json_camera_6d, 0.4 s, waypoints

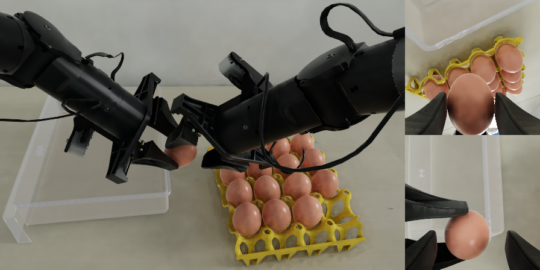R -15 21 462, -65 30 69, 74 46 49, 60. L -45 21 472, 64 50 58, 18 -83 52, 42. Camera 457, 1 -75 -66
{"right": {"position": [-0.015, 0.021, 0.462], "rotation": [0.172, -0.832, 0.528, 0.736, 0.465, 0.492], "gripper": 0.060}, "left": {"position": [-0.045, 0.021, 0.472], "rotation": [-0.746, 0.225, 0.626, 0.184, -0.835, 0.519], "gripper": 0.042}}

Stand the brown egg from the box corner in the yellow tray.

{"right": {"position": [-0.032, 0.026, 0.479], "rotation": [0.165, -0.834, 0.526, 0.731, 0.462, 0.502], "gripper": 0.055}, "left": {"position": [-0.045, 0.021, 0.471], "rotation": [-0.746, 0.225, 0.626, 0.184, -0.835, 0.519], "gripper": 0.036}}
